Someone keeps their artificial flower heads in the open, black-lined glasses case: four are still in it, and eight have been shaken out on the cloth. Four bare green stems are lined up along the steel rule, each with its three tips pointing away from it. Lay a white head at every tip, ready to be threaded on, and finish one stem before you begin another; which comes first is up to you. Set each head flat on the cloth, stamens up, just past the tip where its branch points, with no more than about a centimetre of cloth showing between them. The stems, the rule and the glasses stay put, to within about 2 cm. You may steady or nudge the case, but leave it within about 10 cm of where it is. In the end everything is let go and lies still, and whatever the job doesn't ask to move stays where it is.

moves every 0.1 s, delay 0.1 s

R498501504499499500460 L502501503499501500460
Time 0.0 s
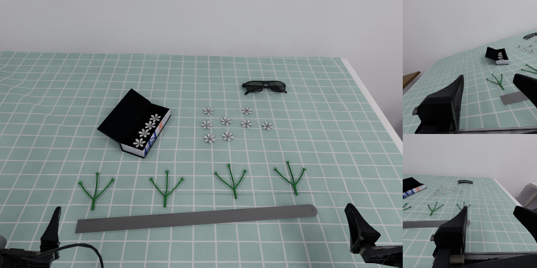C552 R580602291498526597600497503100 L428602288493524597596529500100

R496502508499498500460 L504502507498501500460
R492504518497495500460 L509503517495504498460
R487505527496493499469 L514504526494506497462
R481505540494492498483 L522504539491509494475
R477506549493491497495 L527503549489511492491
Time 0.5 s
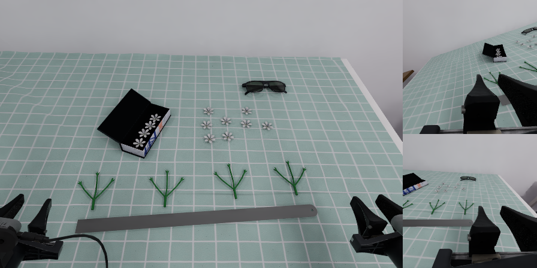C552 R577606296493534594600497508039 L431606294497533594596528493032

R471506564490492497500 L533502563485511493500
R466507576486492498500 L538504573482511494500
R462510582482493498500 L540508577478508498500
R461514582478493497500 L541511577475505500500
R461520579475493496500 L540517574471502502500
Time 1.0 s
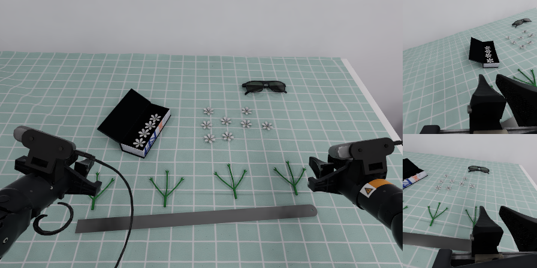C552 R565611324486555582598497519036 L445610321512558580595517473028

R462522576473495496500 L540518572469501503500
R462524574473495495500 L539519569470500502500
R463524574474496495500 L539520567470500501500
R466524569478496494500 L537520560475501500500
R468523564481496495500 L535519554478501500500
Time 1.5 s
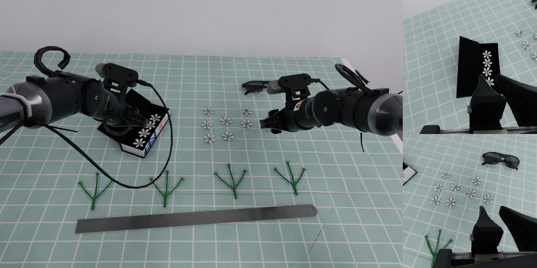C552 R549621358484581556597501526036 L460617353511585551594508468028

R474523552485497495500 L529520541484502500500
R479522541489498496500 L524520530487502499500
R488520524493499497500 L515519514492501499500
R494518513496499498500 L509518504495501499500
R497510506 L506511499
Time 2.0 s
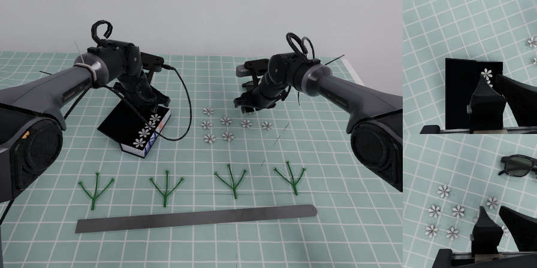C552 R539631377486590541596502529036 L468626369511594533594501466028

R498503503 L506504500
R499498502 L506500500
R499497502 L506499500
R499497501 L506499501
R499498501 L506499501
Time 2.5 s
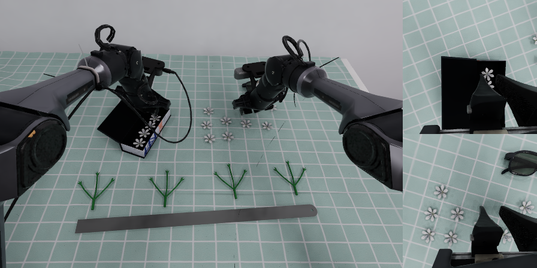C552 R539633377486591539596502529036 L468628369511594532594501466028

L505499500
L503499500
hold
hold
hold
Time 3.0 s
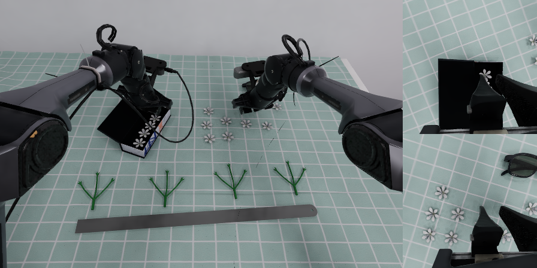C552 R539633378487591540596501530036 L470627369512594532594500466028

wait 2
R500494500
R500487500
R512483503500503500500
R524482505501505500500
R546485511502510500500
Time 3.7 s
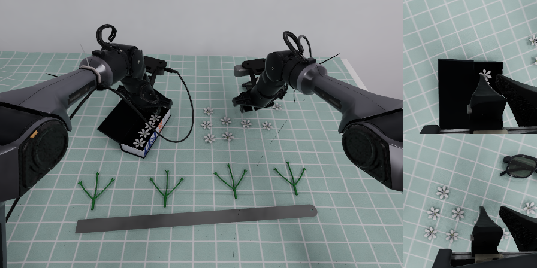C552 R539631378487591539596501529036 L470627369512594532594500466028

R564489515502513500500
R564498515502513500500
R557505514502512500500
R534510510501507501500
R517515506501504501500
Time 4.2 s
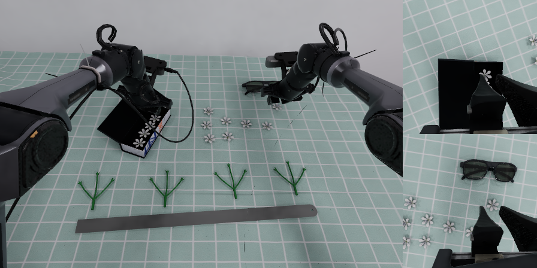C552 R561629383494590542599500514036 L470627369512594532594500466028

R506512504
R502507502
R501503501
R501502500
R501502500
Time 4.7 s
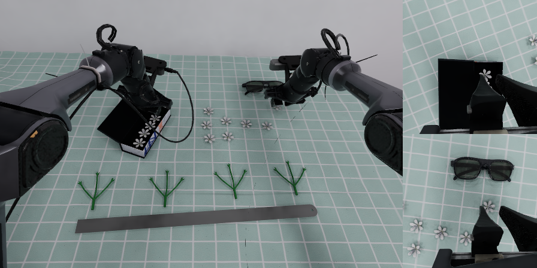C552 R563632384495590543599500512036 L470627369512594532594500466028

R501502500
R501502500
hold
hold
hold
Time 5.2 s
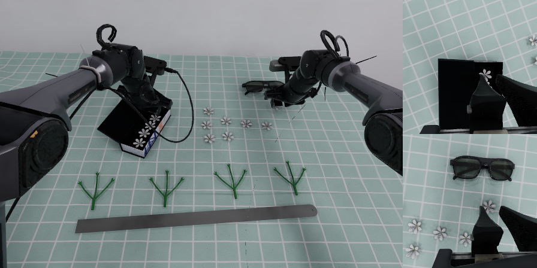C552 R563632384495590543599500512036 L470627369512594532594500466028

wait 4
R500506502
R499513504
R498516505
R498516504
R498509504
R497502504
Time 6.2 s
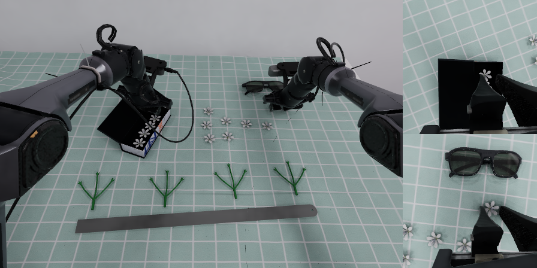C552 R564637385495590542599501511036 L470627369512594532594500466028

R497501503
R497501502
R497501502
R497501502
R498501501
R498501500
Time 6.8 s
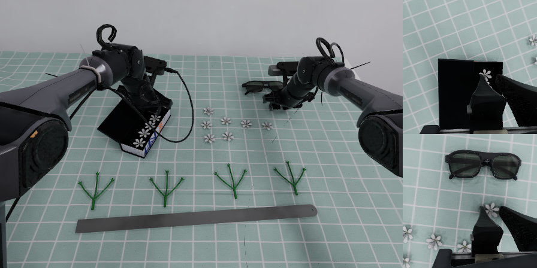C552 R564637386495590543599501511036 L470627369512594532594500466028

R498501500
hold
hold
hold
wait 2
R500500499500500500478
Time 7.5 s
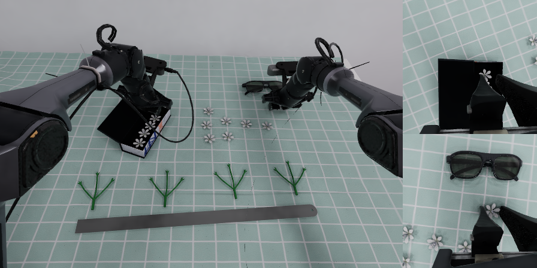C552 R563637386494590543599501511036 L470627369512594532594500466028

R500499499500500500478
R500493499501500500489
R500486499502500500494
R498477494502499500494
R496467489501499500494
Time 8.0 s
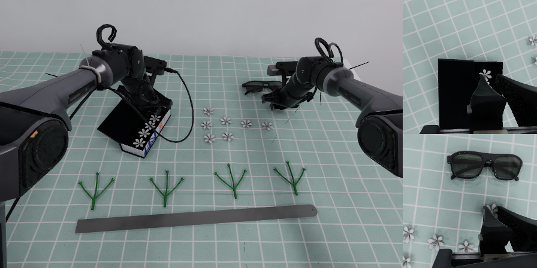C552 R563637386494590543599501512022 L470627369512594532594500466028

R482468478500496500490
R469474466498493500504
R455484451498489499500
R446490442499486499490
R443493439501484499490
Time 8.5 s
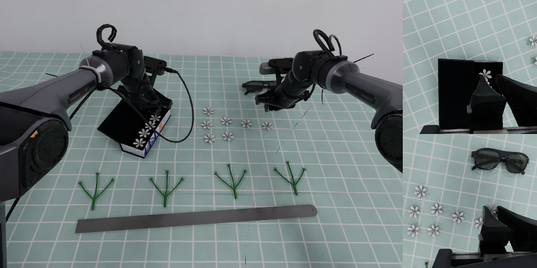C552 R552628373490591541598501520022 L470627369512594532594500466028

R443493440502483500504
R444493440503482500500
R446494440503481500500
R447495442503480500500
R448497444502480500500
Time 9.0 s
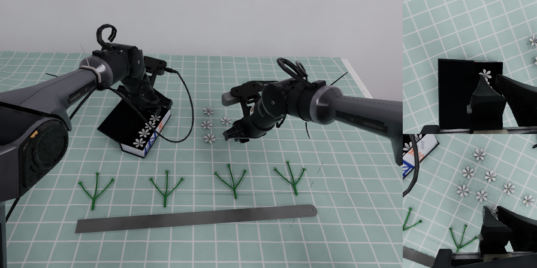C552 R526628346480591536589501545022 L470627369512594532594500466028

R456501454502483500500
R464505463502486500500
R479507479502491500500
R489508491502495500500
R498505499
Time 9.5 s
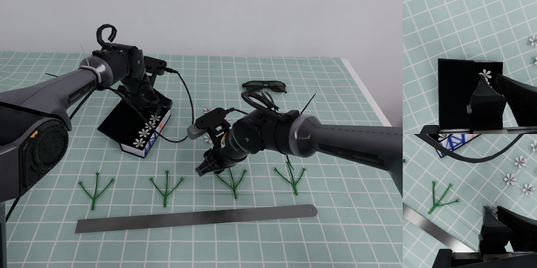C552 R509631329473591532578501563022 L470627369512594532594500466028

R501503501
R503502501
R503501500
R503500501
R503500500
R503500500
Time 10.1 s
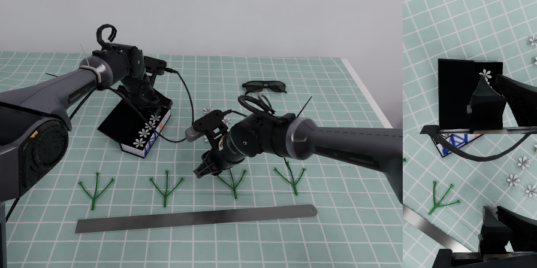C552 R509632329472590533577501563022 L470627369512594532594500466028

R502500500
R501499501
R501498501
R501498501
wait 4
R499506502 L501509500
R497513503 L501518501
R497516503 L501524501
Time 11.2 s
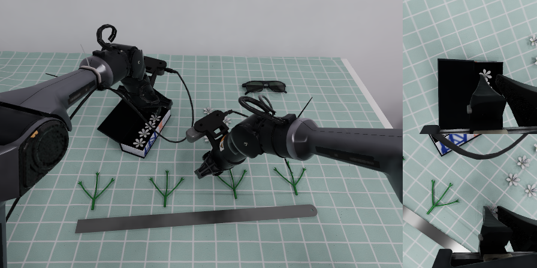C552 R509632330472590533577500564022 L470628369512594532594500466028

R498517502 L502528500501501500500
R499513500 L502523499
R500509499 L502517500
R500507499 L502509500
R500506499 L502505500
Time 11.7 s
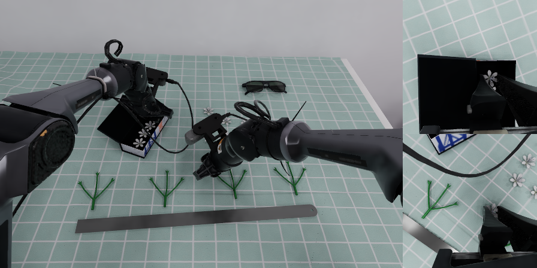C552 R508635331472590534577500564022 L470636369512594532594500465028

R500506499 L501504499
R500506499 L501503499
R500504499 L501503499
R500502499 L501503499
L501503499
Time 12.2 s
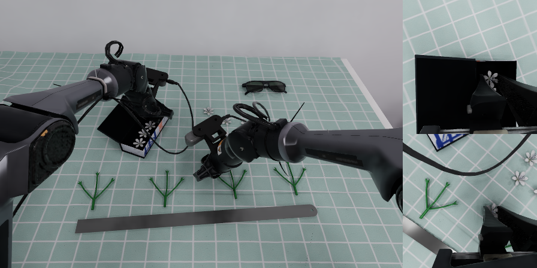C552 R509637330473590533577500564022 L470636369512594533594500465028

L501502499
L501502499
L501502499
L501502499
L501502499
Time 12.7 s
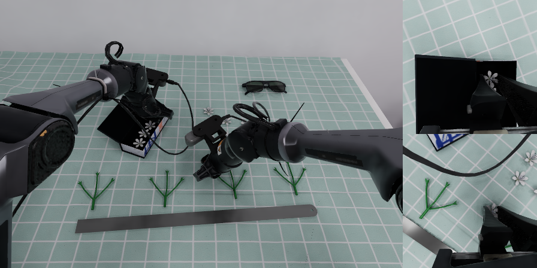C552 R509637330473590533577500564022 L470636369512594533594500465028

L500502499
L500502499
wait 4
R500495500501500501515 L500501500499500500487
R500491500502500502515 L501500500499500500487
R501481499503500503509 L500493499499500500493
R501471497504500504500 L500486499499500500493
R511468488502501502500 L501469498499500500493
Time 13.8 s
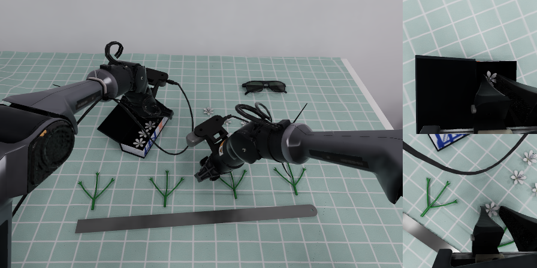C552 R509635330472590534577500564035 L470636369512594533594500465022

R521471479 L502451499
R534477466500502501500 L514444493501499500490
R544482458502502502500 L525443487501496499490
R548485455505503504500 L544460473500491500504
R547486456507503505500 L556476463499486501500
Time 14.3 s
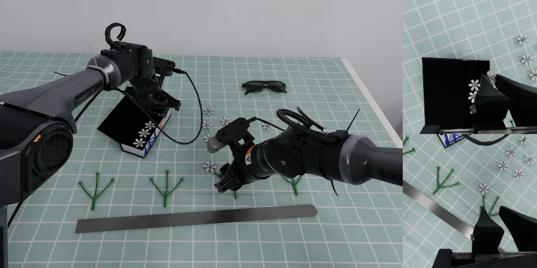C552 R521625317470588537578500563035 L477625364513595529594498466022

R546486456508504506500 L562490457501480501490
R547487457508504506500 L563499454502477501490
R544489460508504506500 L560504456504477500504
R540490463507504505500 L559505460506479499500
R532492470505504503500 L549509469506485499490
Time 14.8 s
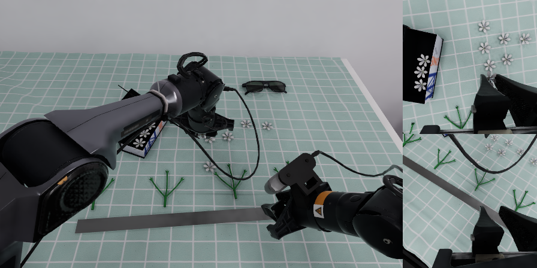C552 R541621298466582546581500559035 L507626344505595531599498489022

R527494475503504502500 L540512476505490499490
R520497482501503501500 L522510491505495499504
R515499487 L511506502504497498500
R509500493 L502499509504498498490
R504500496 L498495510504498499490
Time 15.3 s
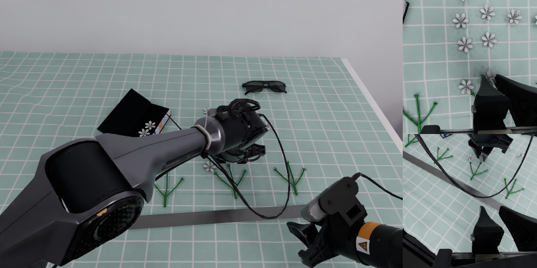C552 R549619289466579551583499556035 L521634334503594533600497498022

R502500498 L497492509504499500504
R501499498 L496491509503499500500
R501500498 L496491508503499500490
L497491508503499500490
L497491508503499500504
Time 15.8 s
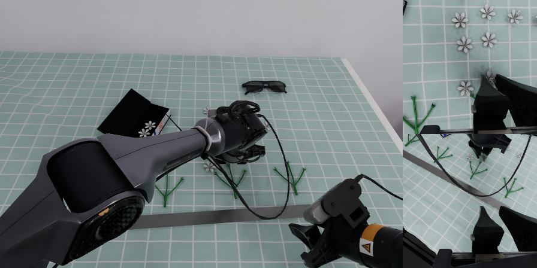C552 R550619289466579551582499557035 L521634334503594534600497498022

L497492507
L498493505501499499490
L500493503
L501494502501499499504
L501497500
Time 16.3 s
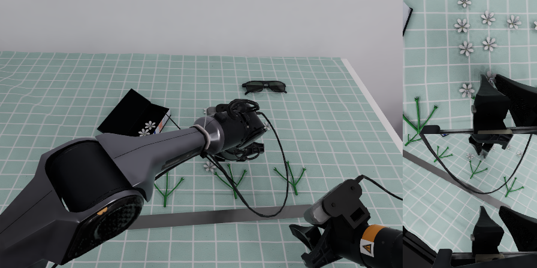C552 R550619289466579551583499556035 L520633336503593536600497499022

L500499500500500500490
hold
L499500499500500501504
L500507500499500502500
L500514501499500503490
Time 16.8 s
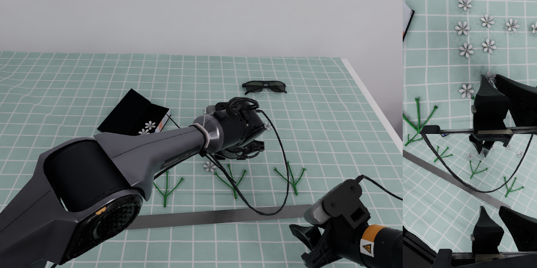C552 R550619289466579551583499556035 L520632336503593536600497499022

L501517501498500503490
L500520499498500503504
L499515499498500503500
L499510499499500502490
L499507499
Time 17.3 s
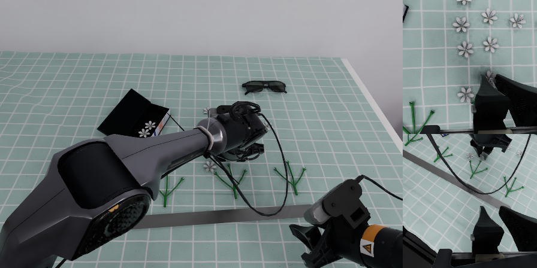C552 R550619289466579551583499556035 L521636337502594535600499499022

L499506499499500501504
L499506498
L499506498499500501490
L500505499
L500505499499500501504
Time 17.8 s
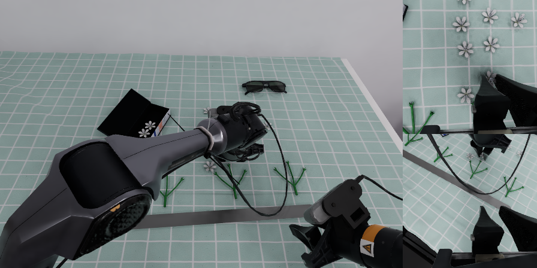C552 R550619289466579551583499556035 L521636337501594535600499499022

L500503499
L500500499500500500490
hold
L501500499500500500504
L500493500501500499515
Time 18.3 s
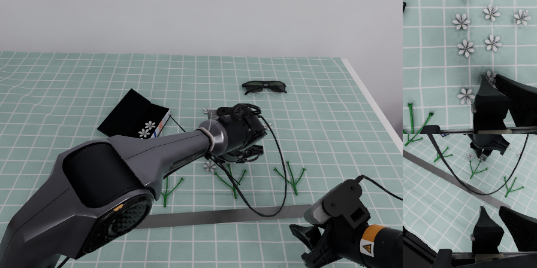C552 R550619289466579551583499556035 L520637337500594535600500499022

L500487500502500498515
L502476503503501497509
L503467506504501496500
L501471517503507498500
L499477528501513499500
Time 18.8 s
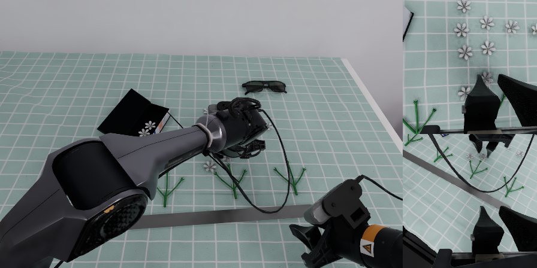C552 R550619289466579551583499556035 L521632338503593537600498498035

L497485539503524498500
L495494544506531496500
L498501547511534495500
L503502548515534494500
L504508544516528496500
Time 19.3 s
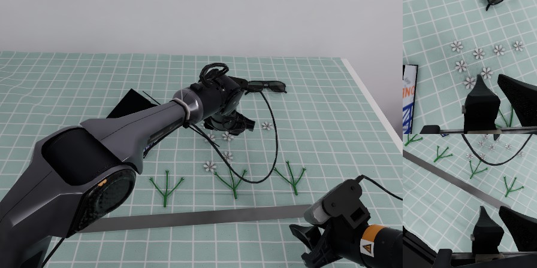C552 R550619289466579551583499556035 L519626355520589540593496464035

L505512540516523497500
L506513528511514498500
L507511518507507498500
L506504510504502497500
L505498506503500497500
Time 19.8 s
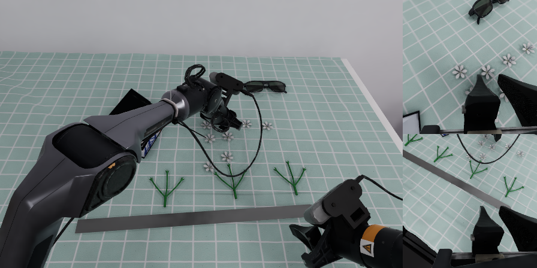C552 R550619289466579551583499556035 L519633366531584545581502441035

L504495505502500497500
L504494504502500497500
L503495504502500497500
L503495504502500497500
L502496504
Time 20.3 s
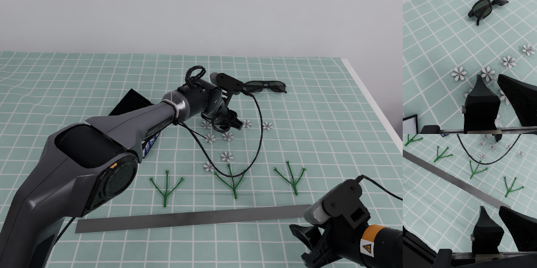C552 R550619289466579551583499556035 L520633367533582546581501441035

L501497502
L500498501
hold
hold
hold
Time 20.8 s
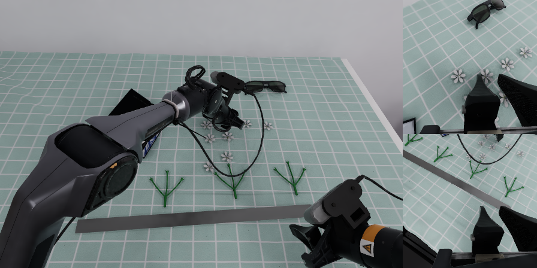C552 R550619289466579551583499556035 L521632367534581547581500441035

hold
L501507502
L503514504
L504517505
L504517505499500500500
L503510503
L502504502
L501502501
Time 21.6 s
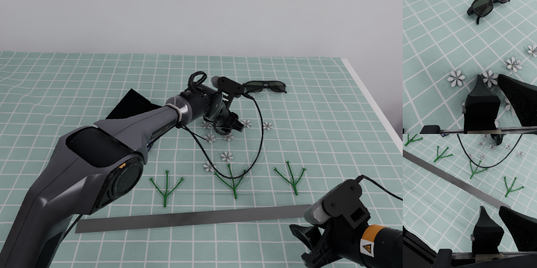C552 R550619289466579551583499556035 L522637368534582547581500441036

L501503501
L501503501
L501503501
L501502501
hold
L500502499
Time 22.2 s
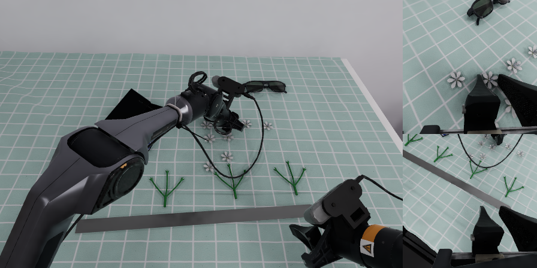C552 R550619289466579551583499556035 L522637369535581547581500441036

L499502499
L499502499
L499502499
L499502499
hold
L499501499499500500479
L499500499499500500479
L500493499500500499490
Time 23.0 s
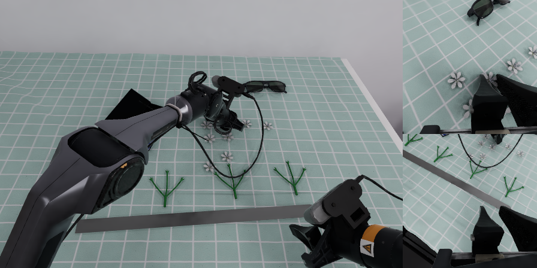C552 R550619289466579551583499556035 L522637369535581547581500441023

L500485499501500499493
L499475492501499500493
L499466486501499500493
L507468466500498501490
L517475447500498502490
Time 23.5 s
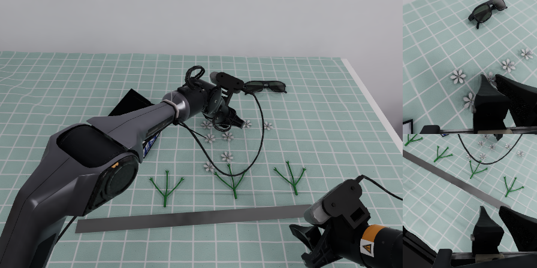C552 R550619289466579551583499556035 L521632367534581547582499443022

L525487428501498501504
L528493419503499499500
L525497430504502497490
L523500443504504496490
L517503468503504496504
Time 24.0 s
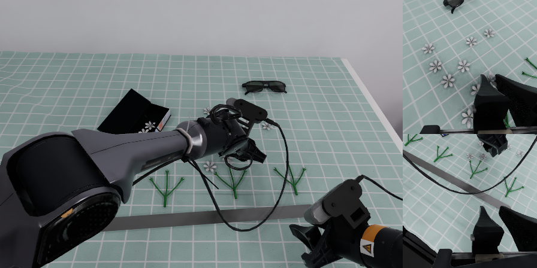C552 R550619289466579551583499556035 L529630338532582547583500444022

L512506486502503496500
L508501496502502497490
L505498499
L503499499501501500504
L503499499
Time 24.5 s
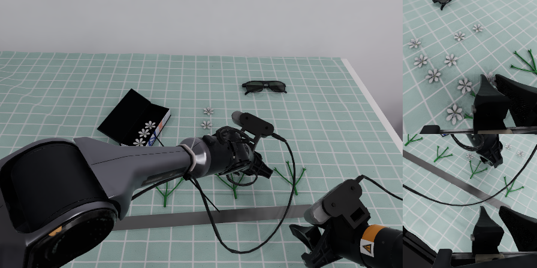C552 R550619289466579551583499556035 L532632332535581548582498442022

L503499498501501500490
L503498499
L503498499501501500504
L502498499
L502499499500501500490
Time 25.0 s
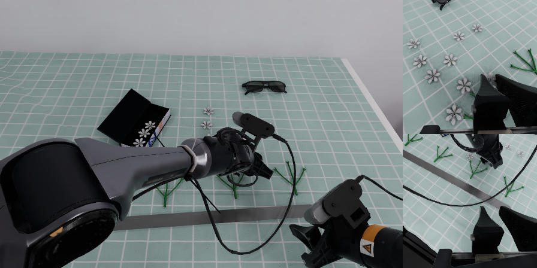C552 R550619289466579551583499556035 L533632332535580548581499442022

L501499500
L501499500500500500504
L500499500
L503506502500500500490
L505513503499500501490
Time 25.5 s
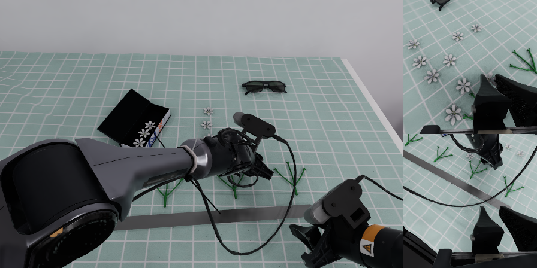C552 R550619289466579551583499556035 L533632332535581548581499441022

L505515503499500501504
L505514502
L503507502499500500490
L503502502
L502500501500500499504
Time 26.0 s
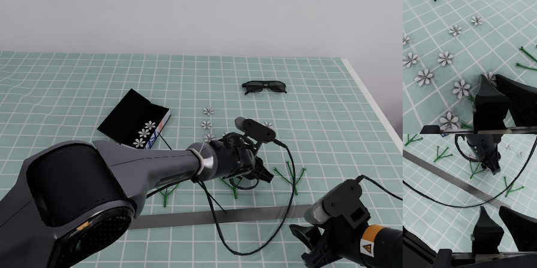C552 R550619289466579551583499556035 L534637333534582546581500441022

hold
L501500501500499499490
L501496501500499499515
L501491501501499498515
L499480500502500497510
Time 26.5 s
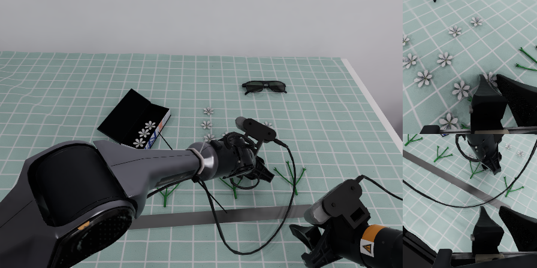C552 R550619289466579551583499556035 L534637333534582546581500441031

L497470500503500496500
L487467502502498498500
L476471505501496501500
R500500507499503500500 L458477511500495502500
R501501514499505499500 L444480516499494502500
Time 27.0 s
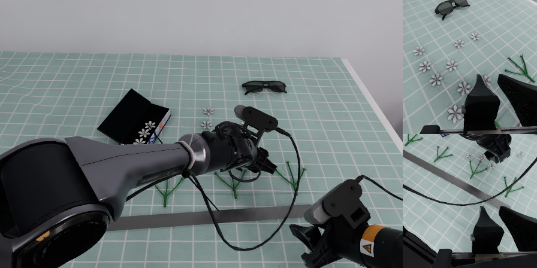C552 R550619289466579551583500556035 L532626334537579550581498442036

R501500533498509499500 L435481519500494500500
R500500550497512498500 L433480519501494498500
R500500570496514497500 L434480518504495496500
R499501580493516497500 L434480518505494496500
R500503586490517497500 L435480518507493496500
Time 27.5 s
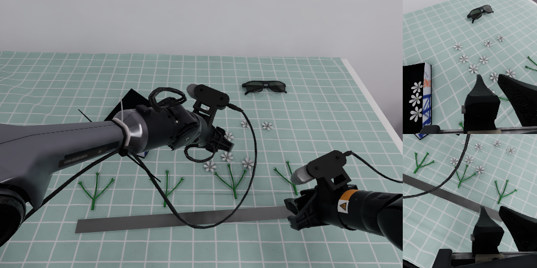C552 R551621305477584549591500542035 L507618341534578553586498449036

R502505585488516497500 L435480518508492497500
R504507582486514496500 L439482517507491498500
R505509581485513496500 L443483515506491499500
R505510578486511496500 L453488512505492499500
R505512575487510497500 L461491509504493500500
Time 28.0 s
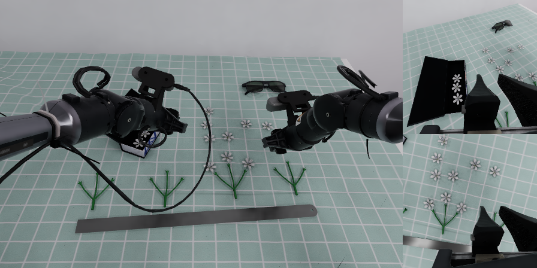C552 R551623341490592537598502521035 L482611349529571564591499459036

R505514561490507497500 L472495506502494500500
R505516549492505498500 L480497504501495500500
R504517529495503498500 L488498501501497500500
R503516516497502498500 L493499499
R501510506 L495499499
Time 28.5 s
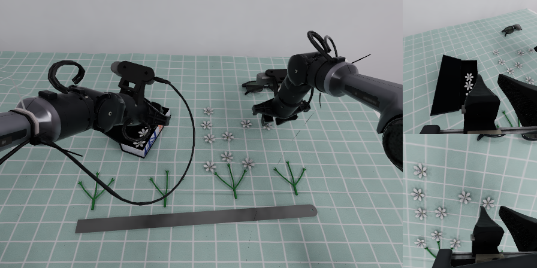C552 R552630363495596527599502512035 L474609351525570567594500465036

R501505503 L495499499
R501501502 L495498499
R501499502 L495499499
R501499503 L496499500
R501499502 L498499500
